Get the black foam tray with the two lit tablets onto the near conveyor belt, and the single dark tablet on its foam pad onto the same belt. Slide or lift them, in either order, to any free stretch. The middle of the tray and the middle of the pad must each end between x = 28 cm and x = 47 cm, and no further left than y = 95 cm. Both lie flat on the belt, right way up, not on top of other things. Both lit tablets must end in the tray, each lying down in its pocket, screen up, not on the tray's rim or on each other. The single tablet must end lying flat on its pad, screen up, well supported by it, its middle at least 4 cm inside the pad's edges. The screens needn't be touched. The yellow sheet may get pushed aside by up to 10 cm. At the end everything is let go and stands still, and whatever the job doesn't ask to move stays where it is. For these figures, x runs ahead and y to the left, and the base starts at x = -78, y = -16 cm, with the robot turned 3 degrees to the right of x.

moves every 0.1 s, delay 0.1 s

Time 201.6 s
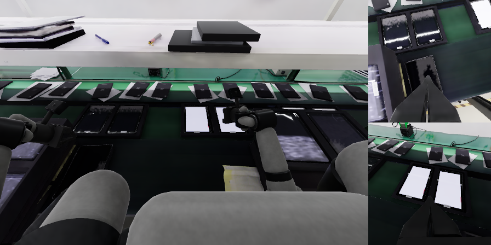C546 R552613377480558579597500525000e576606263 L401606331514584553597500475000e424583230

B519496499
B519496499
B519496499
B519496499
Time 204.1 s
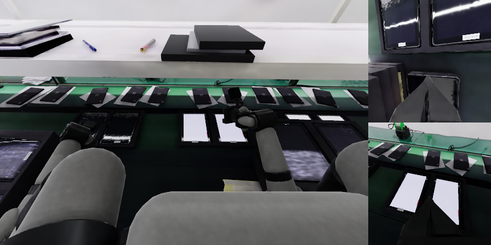C546 R552613377480558579597500525000e576606263 L390645339464589527593537499000e429589251

L492517507489493504500
L490509506489494504500
L488507505490493505500
L494512504489494503500
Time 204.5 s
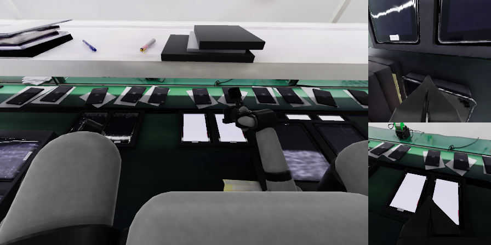C546 R552613377480558579597500525000e576606263 L386653340459591508591541501000e432587265

L495514503488494503500
L496505505494496502500
L499498506
L500497503
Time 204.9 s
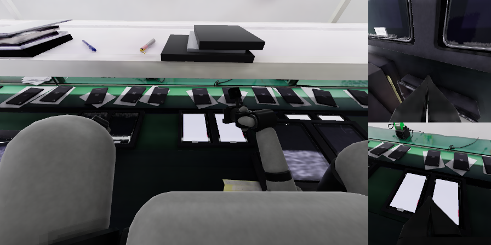C546 R552613377480558579597500525000e576606263 L385658339457590495590543502000e436584276

L500498502
L500498502
L500498502
L499498501
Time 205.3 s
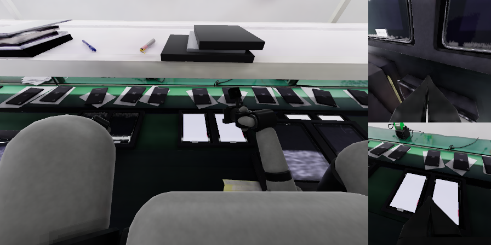C546 R552613377480558579597500525000e576606263 L385658340457590496590543502000e436584276

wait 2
L500501500
L500503500
L501504500
L500504499
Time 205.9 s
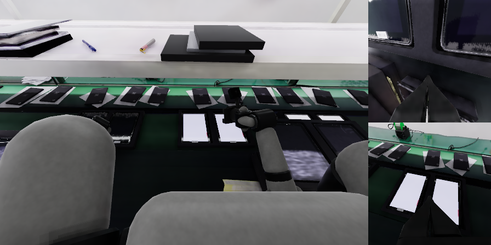C546 R552613377480558579597500525000e576606263 L385659340457590497590543502000e436584276

L499503499
L500500500
L500500500
hold
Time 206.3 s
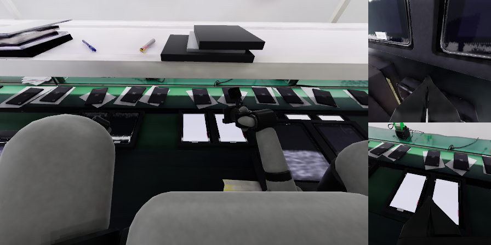C546 R552613377480558579597500525000e576606263 L385659341457590497590543502000e437584277

hold
hold
B496500500
B491500500
B486500500
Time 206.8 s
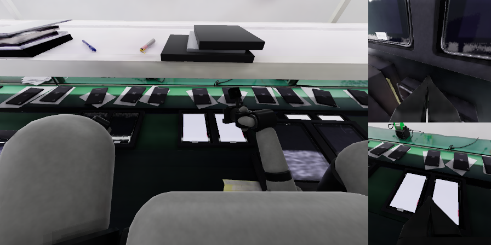C546 R552613377480558579597500525000e576606263 L385659341457590497590544502000e437584277

B483500500
B481500500
B481499500
L500501496 B481499500
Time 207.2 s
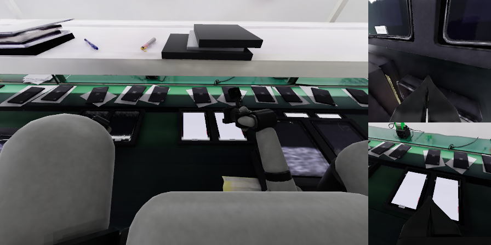C546 R552613377480558579597500525000e576606264 L385658342456590498590544502000e437584277

L501501496 B481499500
L501502495 B481499501
L501502494 B481500501
L501502494 B480500500
